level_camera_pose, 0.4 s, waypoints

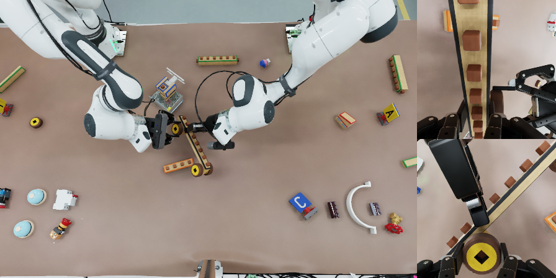R -145 924 389, 63 73 27, -14 45 -88, 52. L -90 920 382, -76 64 10, -64 -72 -27, 31. Camera 1038, -2 94 35, 100 2 0
R464731347563573527486545412052 L477730345424564510436428473031

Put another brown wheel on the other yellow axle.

R464730347563573527486545412011 L478731346424564510436428473000
